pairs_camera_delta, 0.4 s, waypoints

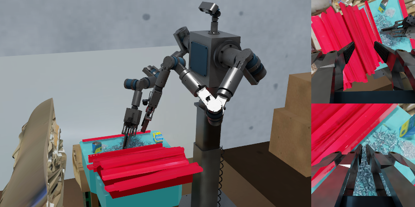R -165 240 1885, -22 97 -13, -90 -15 41, 11. L -61 120 1698, -34 88 33, 0 -35 94, 56. Camera 908, 0 -94 -34

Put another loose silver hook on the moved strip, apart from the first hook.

R: position x=+0 y=-36 z=-13 rotation rx=+0.1 ry=+3.1 rz=+1.0 grip=-5 | L: position x=+0 y=+0 z=+0 rotation rx=+0.0 ry=-0.1 rz=+0.0 grip=+2
